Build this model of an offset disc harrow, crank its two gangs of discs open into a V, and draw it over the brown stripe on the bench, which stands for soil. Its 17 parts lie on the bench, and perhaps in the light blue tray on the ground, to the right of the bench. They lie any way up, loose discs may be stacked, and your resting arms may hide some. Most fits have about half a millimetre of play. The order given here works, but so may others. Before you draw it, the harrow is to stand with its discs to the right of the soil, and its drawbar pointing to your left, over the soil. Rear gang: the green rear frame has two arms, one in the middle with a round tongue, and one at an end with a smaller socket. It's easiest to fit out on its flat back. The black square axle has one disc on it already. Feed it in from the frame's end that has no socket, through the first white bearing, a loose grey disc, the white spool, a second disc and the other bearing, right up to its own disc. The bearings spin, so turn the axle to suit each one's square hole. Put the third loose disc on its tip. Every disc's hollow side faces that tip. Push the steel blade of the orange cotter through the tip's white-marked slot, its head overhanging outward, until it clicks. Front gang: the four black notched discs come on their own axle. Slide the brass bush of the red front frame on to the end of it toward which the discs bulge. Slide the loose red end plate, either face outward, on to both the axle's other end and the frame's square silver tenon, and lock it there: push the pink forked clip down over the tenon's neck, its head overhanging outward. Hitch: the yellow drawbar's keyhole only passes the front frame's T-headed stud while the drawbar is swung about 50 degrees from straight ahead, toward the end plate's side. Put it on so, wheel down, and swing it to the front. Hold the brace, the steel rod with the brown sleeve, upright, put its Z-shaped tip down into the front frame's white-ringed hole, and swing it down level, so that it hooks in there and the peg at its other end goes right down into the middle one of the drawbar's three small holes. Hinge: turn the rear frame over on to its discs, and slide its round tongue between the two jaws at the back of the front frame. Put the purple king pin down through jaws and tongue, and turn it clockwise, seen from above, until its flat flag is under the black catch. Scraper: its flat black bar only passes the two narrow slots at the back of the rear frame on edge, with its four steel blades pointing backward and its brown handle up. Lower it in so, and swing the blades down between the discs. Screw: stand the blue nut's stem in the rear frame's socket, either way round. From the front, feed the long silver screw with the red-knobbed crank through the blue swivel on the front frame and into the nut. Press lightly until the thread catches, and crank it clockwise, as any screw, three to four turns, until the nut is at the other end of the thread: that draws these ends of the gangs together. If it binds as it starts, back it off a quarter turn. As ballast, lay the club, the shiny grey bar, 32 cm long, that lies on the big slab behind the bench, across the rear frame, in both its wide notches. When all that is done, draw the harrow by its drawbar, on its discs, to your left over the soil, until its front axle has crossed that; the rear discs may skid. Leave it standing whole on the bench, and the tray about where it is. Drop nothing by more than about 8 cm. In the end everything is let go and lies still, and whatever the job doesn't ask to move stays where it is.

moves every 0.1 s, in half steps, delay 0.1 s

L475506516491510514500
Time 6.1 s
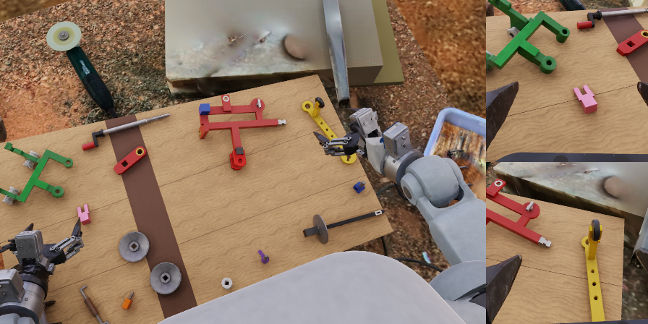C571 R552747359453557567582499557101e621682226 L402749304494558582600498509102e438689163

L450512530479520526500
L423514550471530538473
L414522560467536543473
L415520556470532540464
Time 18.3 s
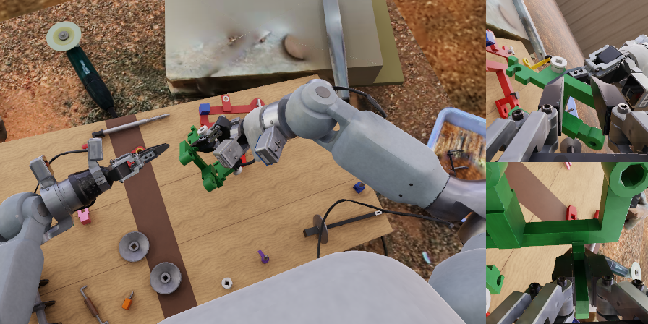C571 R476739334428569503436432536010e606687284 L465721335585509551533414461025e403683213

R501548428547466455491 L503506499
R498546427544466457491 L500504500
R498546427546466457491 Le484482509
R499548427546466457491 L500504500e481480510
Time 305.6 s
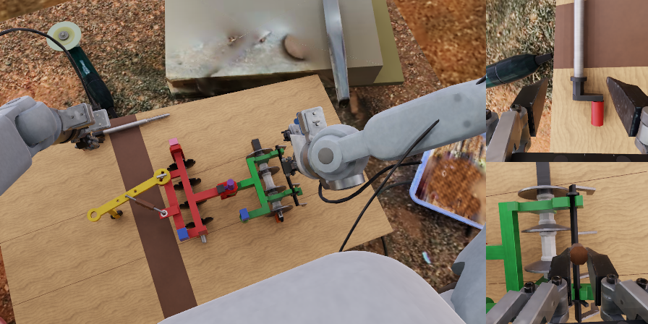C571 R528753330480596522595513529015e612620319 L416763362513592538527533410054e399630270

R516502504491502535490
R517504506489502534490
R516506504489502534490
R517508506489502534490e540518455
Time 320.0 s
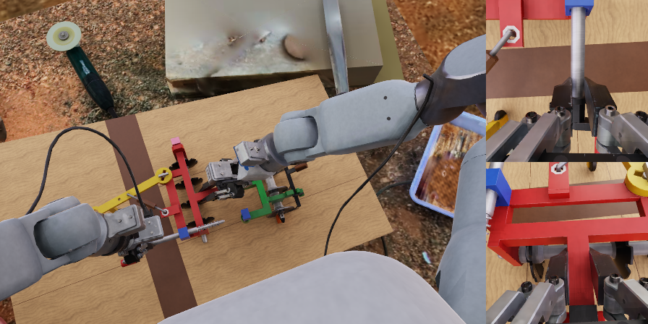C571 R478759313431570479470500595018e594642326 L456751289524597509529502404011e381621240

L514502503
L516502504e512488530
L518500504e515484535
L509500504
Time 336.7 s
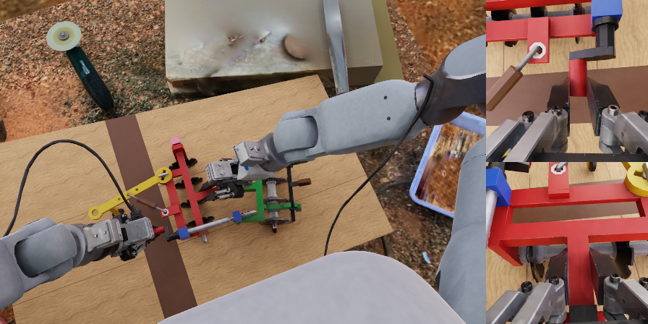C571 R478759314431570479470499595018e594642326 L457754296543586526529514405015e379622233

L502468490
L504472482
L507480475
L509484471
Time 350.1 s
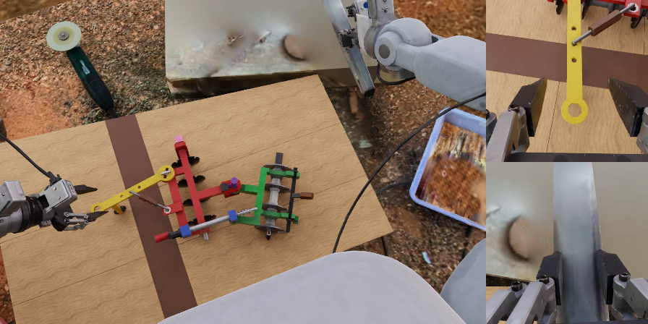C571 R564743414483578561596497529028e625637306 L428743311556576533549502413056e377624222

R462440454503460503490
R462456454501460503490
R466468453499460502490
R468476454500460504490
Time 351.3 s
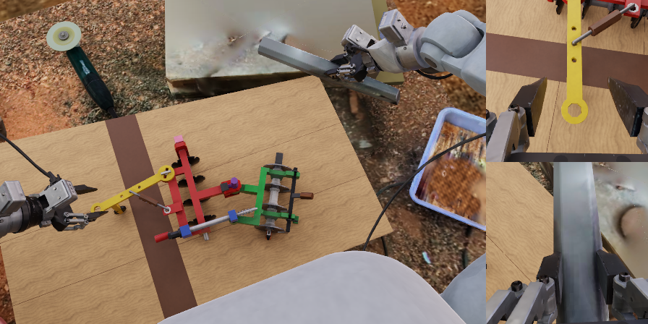C571 R549734379441577523535499593028e634628297 L428743311556576533549502413056e377624222

R469486456501460503490
R467486458501460503490
R469488458501462503490e489514511
R471488457501462503490e489516513
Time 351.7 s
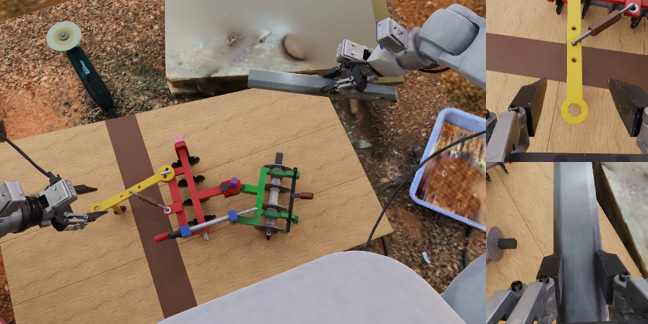C571 R545734368437578505507500600028e632629299 L428743311556576533549502413056e377624222

R469486456500462504490
R467486456501460503490
R469488456501460503490
R469488456501460503490
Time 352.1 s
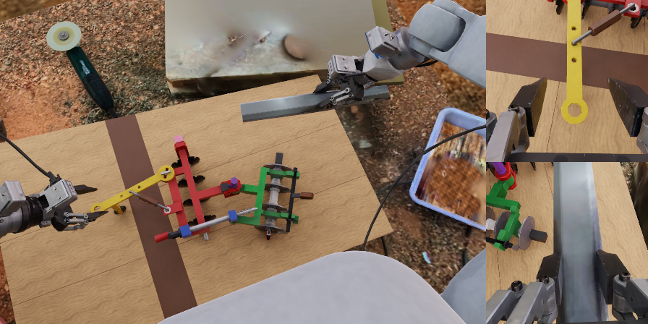C571 R541733359437577489482500598028e630631302 L428743311556576533549502413056e377624222

R472490455499462502490
R470488455499462502490
R470488455501460503490
R470490455501460503490
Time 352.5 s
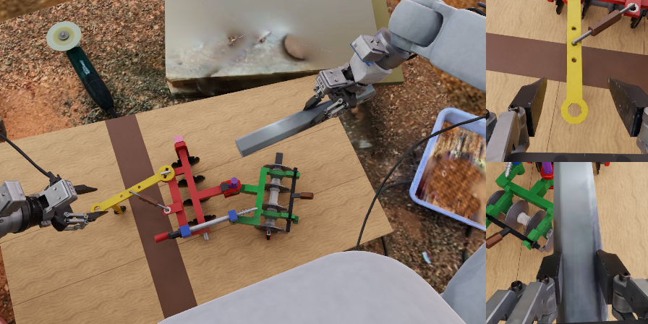C571 R537733347444577469452500588028e624633308 L428743311556576533549502413056e377624222

R471490453501460503490
R471490453499460502490
R470490450499460502490
R469492452501460503490
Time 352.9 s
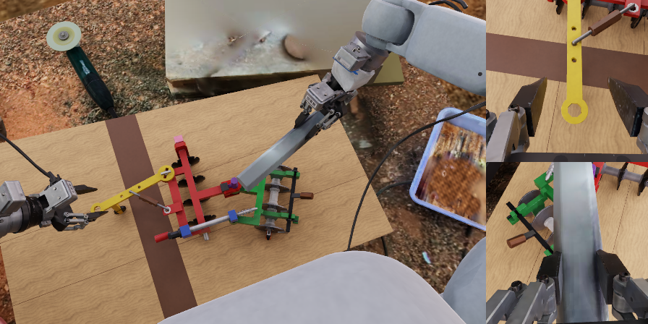C571 R532733337455577454429500570028e618634313 L428743311556576533549502413056e377624222

R471494451499460502490
R470502448499458502490
R471510451499458502490
R473524452499462502490
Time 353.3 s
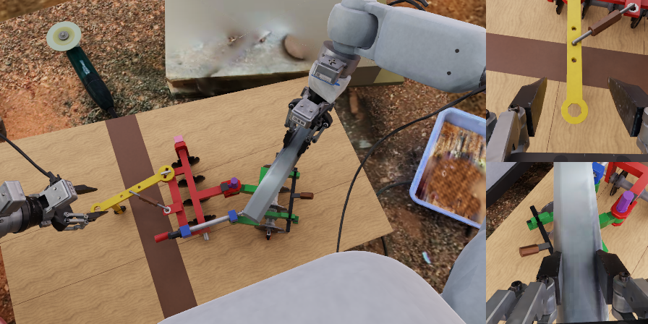C571 R528735327470576443411500546028e610636318 L428743311556576533549502413056e377624222

R476534457499468502490
R485528467500476500490e459498523
R488522476500482500490e462492522
R488518487500486500490
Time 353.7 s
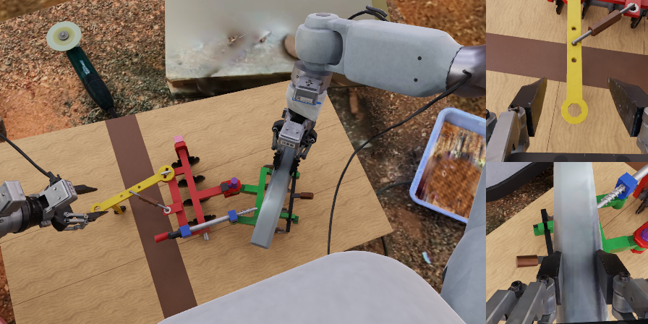C571 R525742320481576438404500529028e602639323 L428743311556576533549502413056e377624222

R490518488500488500490
R492514488499490502490
R491510490499492502490
R490510492500494500490e478488513
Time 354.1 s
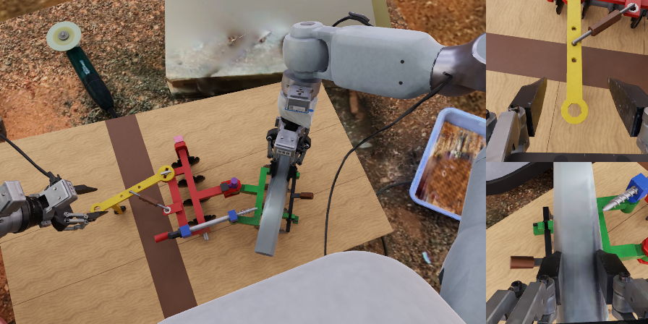C571 R524746318486576437402500522028e597639325 L428743311556576533549502413056e377624222

R490508492500494500490e478484513
R493504495500492500490
R493504495501494503490
R493504497
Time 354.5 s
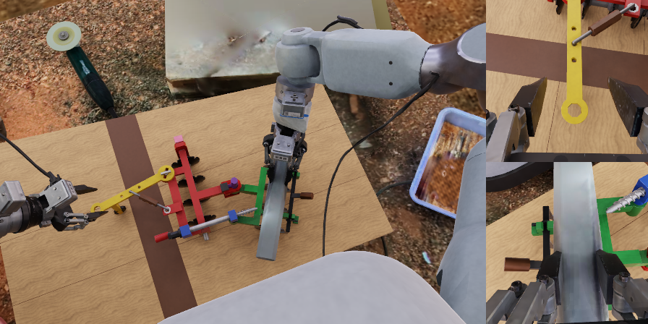C571 R524748317489576436402500518028e594638327 L428743311556576533549502413056e377624222

R493498495
R494496498e492492505
R494494500e492492505
R494492500
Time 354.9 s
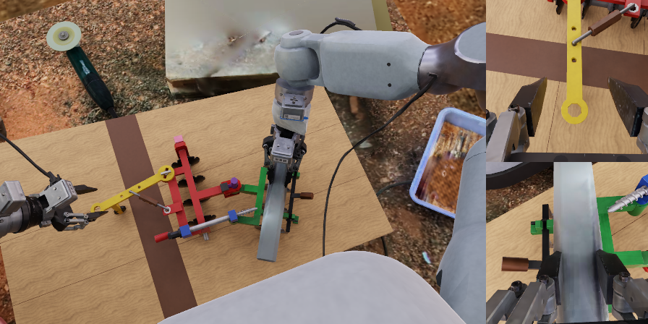C571 R524749316489577437401500517028e593638327 L428743311556576533549502413056e377624222

R494492500
R494492500
R493494502
R493494502
R494492500
R494492500
R494492500
R493494502
R493494502
R491504501
R487510500499498502490
R490510498
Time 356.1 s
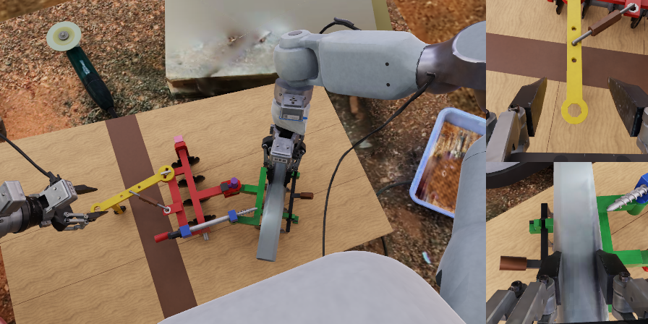C571 R523751316489576436401500517028e592639327 L428743311556576533549502413056e377624222

R491508501
R495508502
R496508500
R496508500
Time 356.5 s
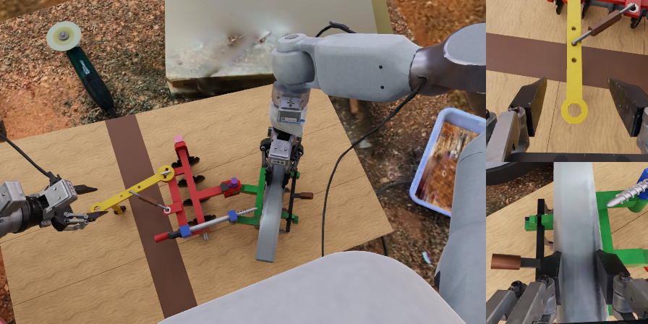C571 R523753316489576436401500516028e591640327 L428743311556576533549502413056e377624222

R494508500
R494508500
R496504500
R496498500
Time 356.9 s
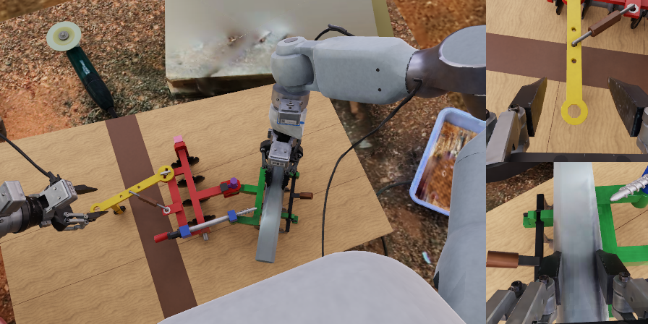C571 R523755316489576436401499516028e590641327 L428743311556576533549502413056e377624222

R496498500
R496498500
R496498500
R496498500
R496498500
R496498500
hold
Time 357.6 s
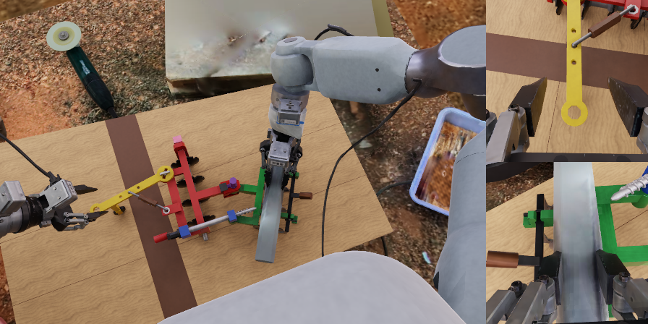C571 R522755316489576436401499516028e590642327 L428743311556576533549502413056e377624222

hold
hold
hold
R500498500500500500524
R500498500500500500524
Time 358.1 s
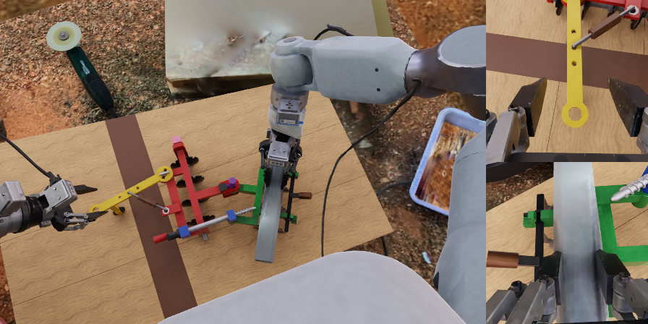C571 R522755316489576436401499516029e590642327 L428743311556576533549502413056e377624222

R500500500500500500521
R503500499500498500507
R504502500
R504502500
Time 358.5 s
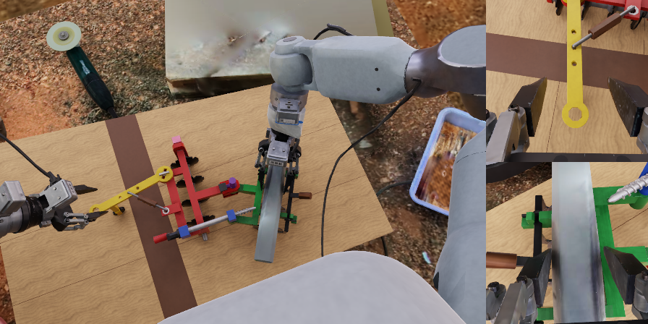C571 R522755316488576436401499516050e590641327 L428743311556576533549502413056e377624222

R504502500
R507488511
R509474522
R509462538
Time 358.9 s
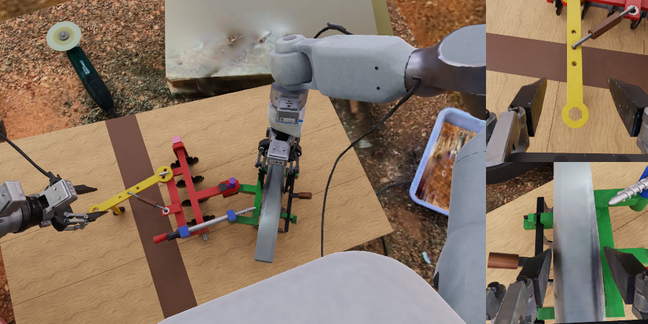C571 R522752318489576436401499516050e591640327 L428743311556576533549502413056e377624222

R511460540503502499500
R523450534502522501500
R536440529499542502500
R555458525499560502500
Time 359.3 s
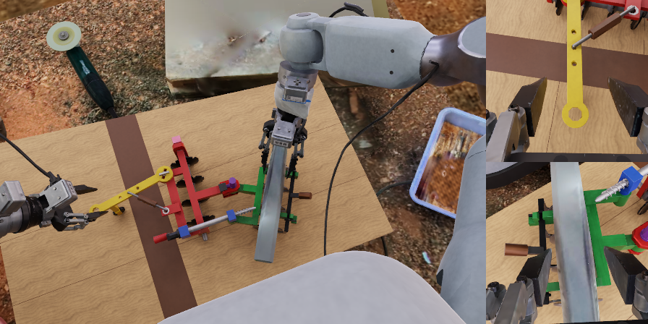C571 R526742325478576438405498531050e600635324 L428743311556576533549502413056e377624222

R553476518499568502500
R560492512497570501500
R556500510497570503500
R559504509497572503509
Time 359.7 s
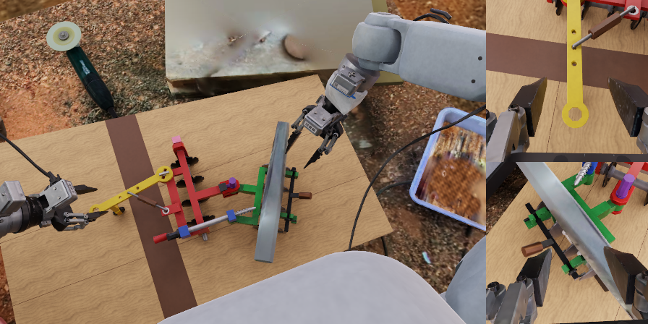C571 R535738330449575458433496574050e623629309 L428743311556576533549502413056e377624222

R560504510497572503509
R559504507495570502511
R559504507495570502507
R559504507497572503509
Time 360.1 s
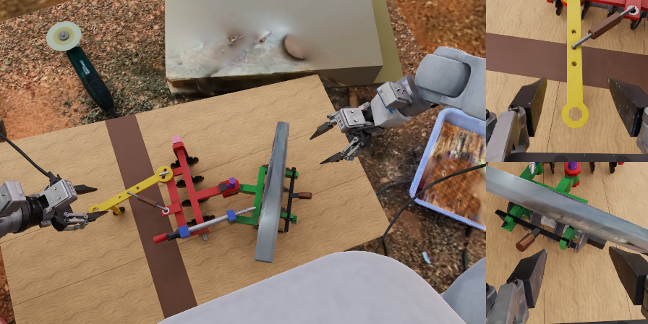C571 R546738335432572490481496598062e638624290 L428743311556576533549502413056e377624222

R558504505497572503506
R554506503495568502506
R552506503495566502500
R542512501497554503500
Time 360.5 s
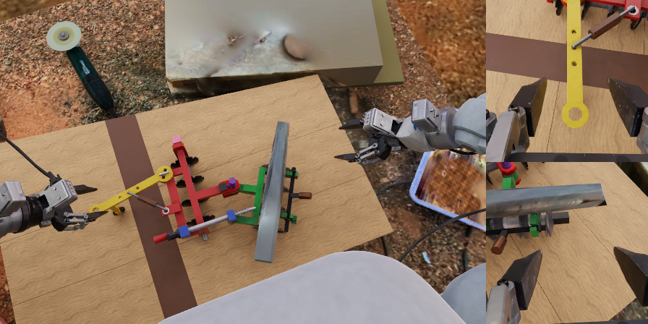C571 R557738341434571525533498594069e646619275 L428743311556576533549502413056e377624222

R534520494497544503500
R525518496497532501500
R520516492497522501500
R508508495498510499500
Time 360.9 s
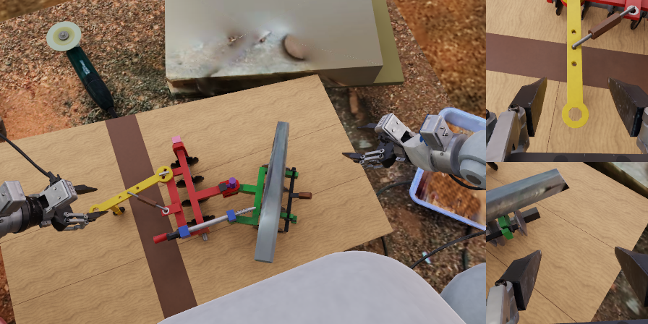C571 R562741342441570540556499583069e647617270 L428743311556576533549502413056e377624222

R504506491
R501502496
hold
hold
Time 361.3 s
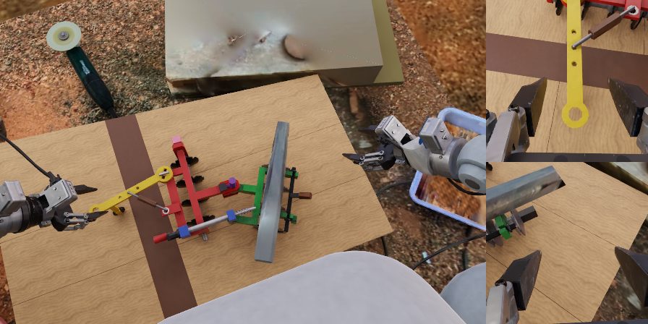C571 R562742341442571540557500582069e647617270 L428743311556576533549502413056e377624222

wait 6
L510518508504500495483
L519534511508500490483
L515532506503500493487
L511528506502498494489
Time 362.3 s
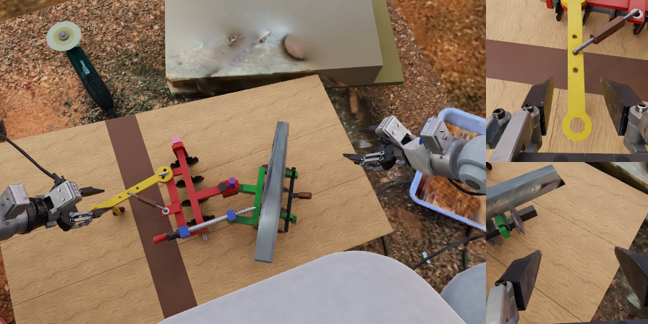C571 R563742341442571540557500582069e647617270 L430747312559573535549502413041e378627224

L513522511504500495492
L514526507502500494495
L509518510
L508514507
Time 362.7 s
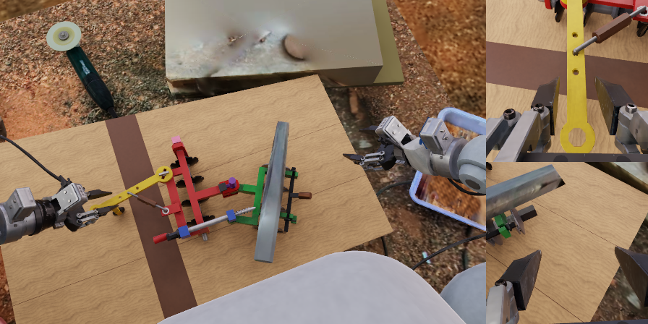C571 R563742341442571540557500582069e647617270 L433752314561570536550502413032e379630228

L510510508
L512510509
L512510509
L509508505
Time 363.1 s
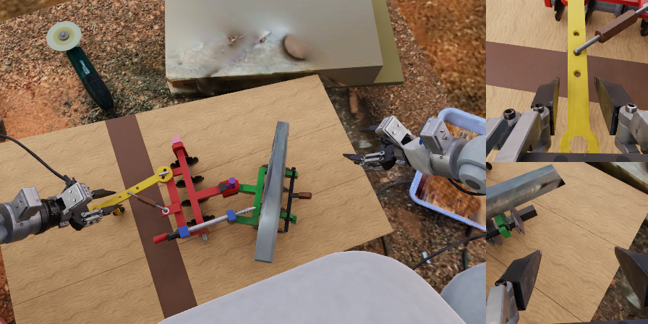C571 R563742341442571540557500582069e647617270 L434754315561570537550502413032e379632230

L509504505e503512499
L507504505
L503502503501500498467
L500502500500500500467
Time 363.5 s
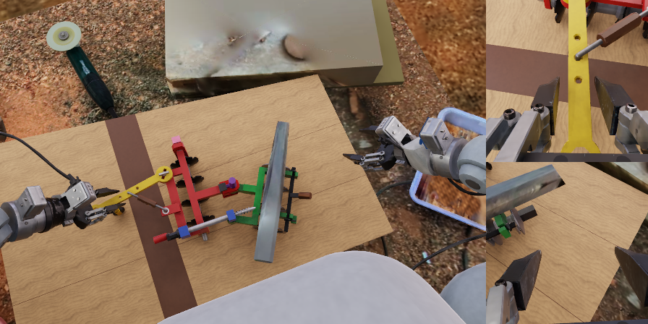C571 R563742341442571540557500582069e647617270 L435755316562570537550502413022e380633230

L502500501500500500479
L504500501500500500483
L502500501500500500483
L502500501500500500483
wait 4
L491500496
L481500493
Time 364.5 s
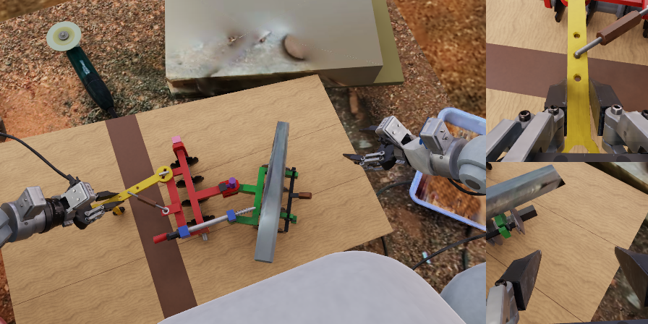C571 R563742341442571540557500582069e647617270 L435755316562570537550502413018e379633230

L458500486
L443500481
L433502479
L434504477
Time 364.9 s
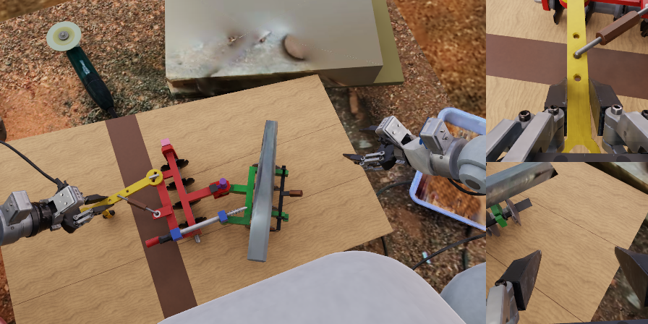C571 R563742341442571540557500582069e647617270 L428754313562569537550502413018e379633228

L437504474
L438506472e496510475
L433506473e498510476
L431506472
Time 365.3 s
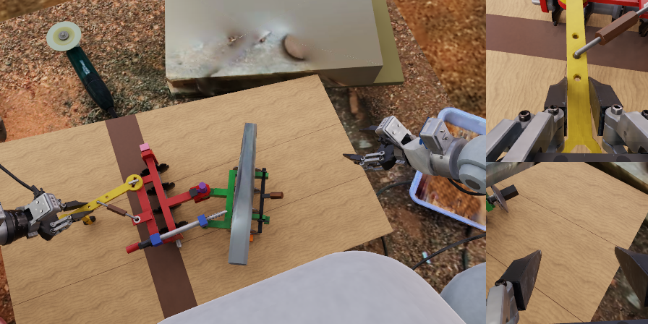C571 R563742341442571540557500582069e647617270 L416754309562569537550502413018e378634224

L431506472
L431506472
L431504472
L430504472
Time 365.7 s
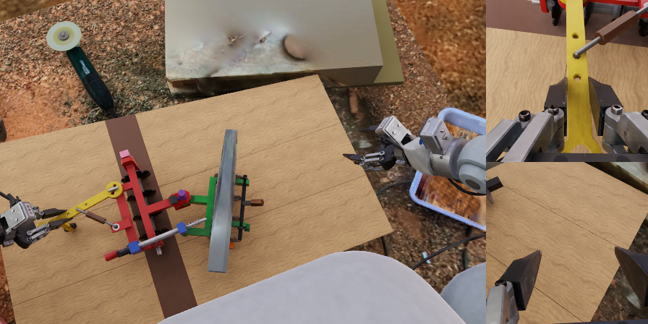C571 R563742341442571540557500582069e647617270 L406754306562569537549502413018e378635222

L433504473e501518485
L443506476e501520485
L454506481
L469504486
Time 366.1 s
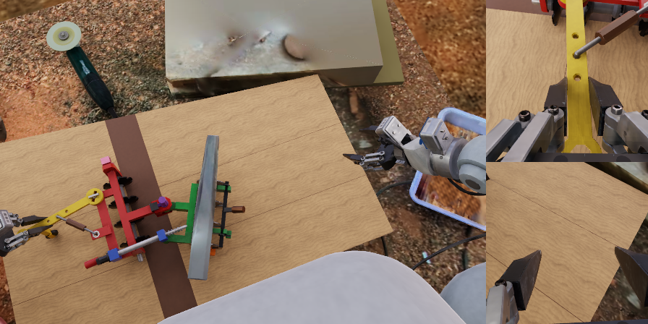C571 R563742341442571540557500582069e647617270 L395755301562569537550502413018e379637221

L474504488
L476502489
L474502488
L478502490
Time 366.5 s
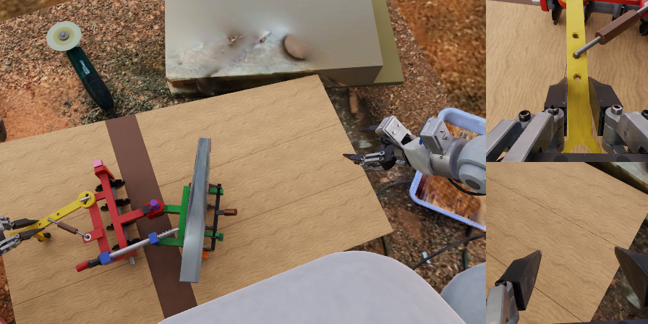C571 R563742341442571540557500582069e647617270 L392755300562569537550502413018e379638221

L480504490e502514490
L480504490e502516490
L476502489
L478502490
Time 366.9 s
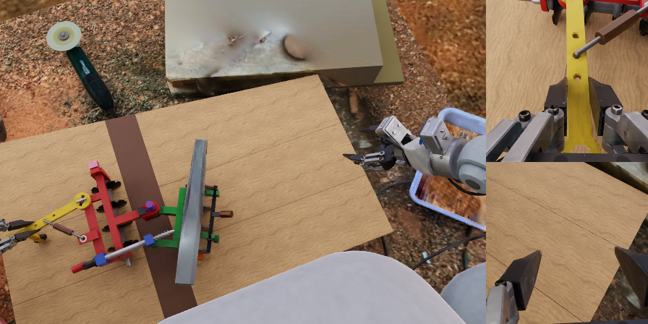C571 R563742341442571540557500582069e647617270 L389755299562569537550502413018e379640220

L486502493
L493502495
L493502495
L494502493
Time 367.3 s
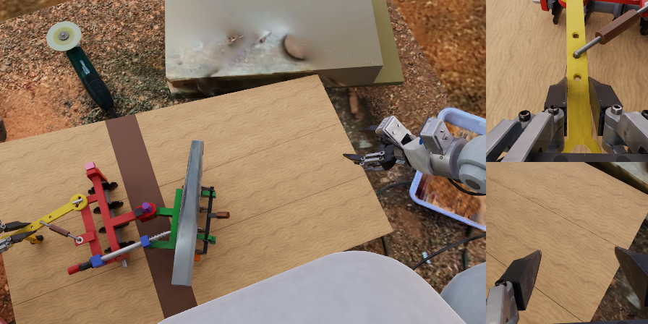C571 R563742341442571540557500582069e647617270 L388755299562569537550502413018e379640220

L494502493
L493502495
L493502495
L493502495
L496502494
L495502496
L495502496
L495502496
L495502496
L495502496500500500514
L497502497500500500510
L499500497500500500509
hold
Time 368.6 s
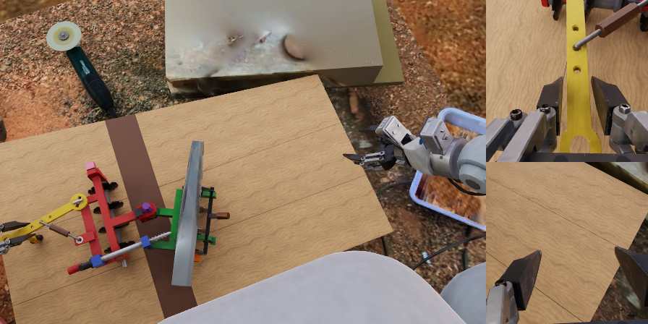C571 R563742341442571540557500582069e647617270 L387755298561570537550502413027e379641220

hold
L504498501
L504498501
L491486495
L481474489
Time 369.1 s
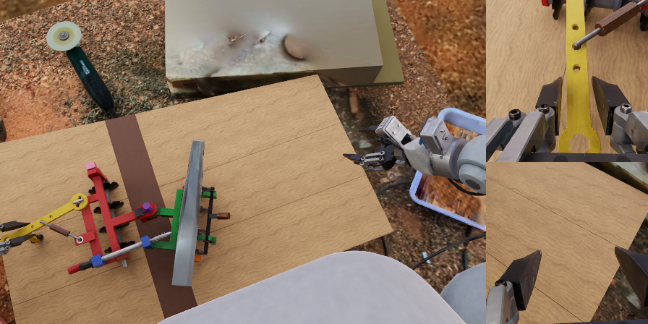C571 R563742341442571540557500582069e647617270 L386755297562570536549501413027e379640219

L471462487
L468458488
L468458488
L467460490
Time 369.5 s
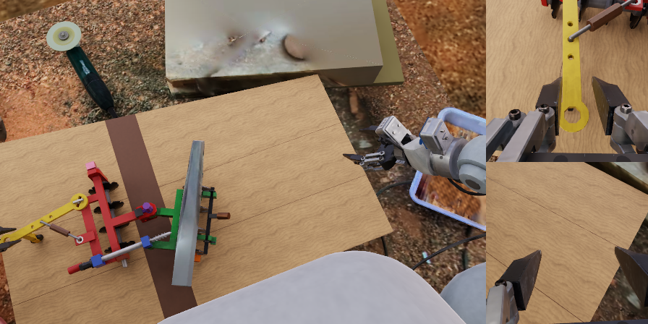C571 R563742341442571540557500582069e647617270 L380748293562570536549501413027e378638216

L480474497e500500483
L492488504e500504487
L503496503
hold
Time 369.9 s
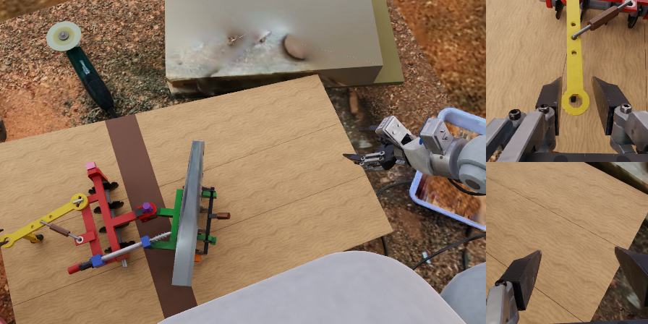C571 R563742341442571540557500582069e647617270 L377745293561570537550502413027e378637214

hold
hold
hold
hold
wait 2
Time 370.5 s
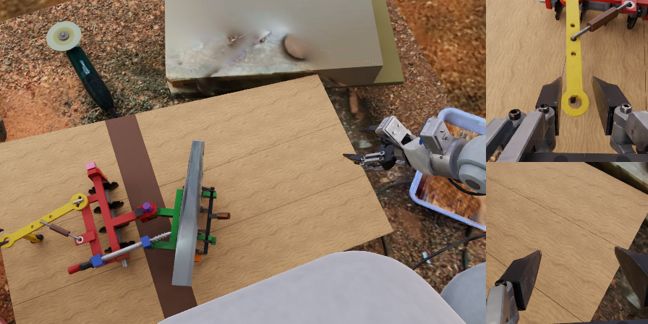C571 R563742341442571540557500582069e647617270 L378745293562569537550502413027e378637213

hold
hold
hold
hold
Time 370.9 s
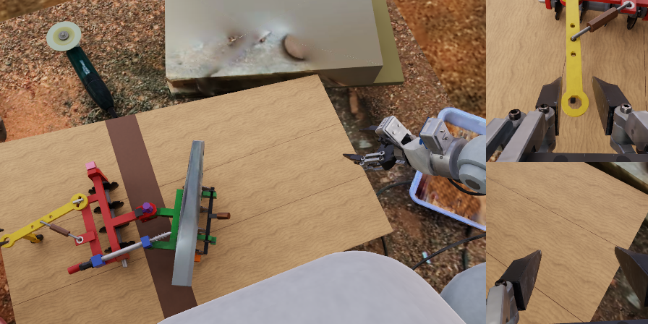C571 R563742341442571540557500582069e647617270 L378745293562569537550502413027e378637213

hold
hold
hold
hold
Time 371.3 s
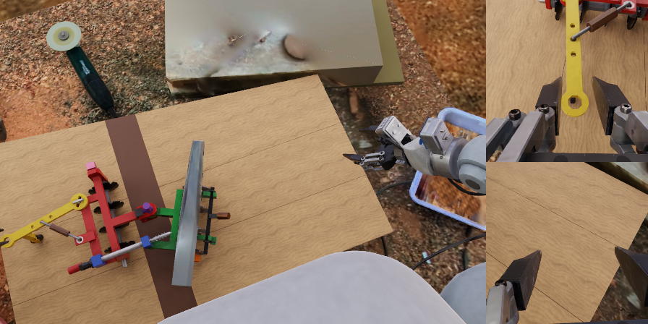C571 R563742341442571540557500582069e647617270 L378745293562569537550502413027e378637213

hold
hold
